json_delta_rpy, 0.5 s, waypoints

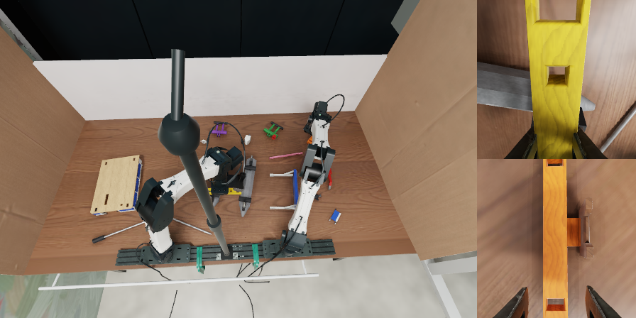R 547 -476 84, 38 -33 -86, -67 -74 -1, 40. L 225 19 135, -3 5 -100, -100 2 3, 24. Camera -149 -35 1010, 51 -3 -86, -5 -100 0

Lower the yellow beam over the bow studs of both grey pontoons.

{"right": {"position": {"x": 0.0, "y": -0.1, "z": 0.1}, "grip": 0.41}, "left": {"position": {"x": -28.7, "y": -19.7, "z": 19.1}, "rotation": {"roll": -2.3, "pitch": -1.8, "yaw": -9.1}, "grip": 0.00}}
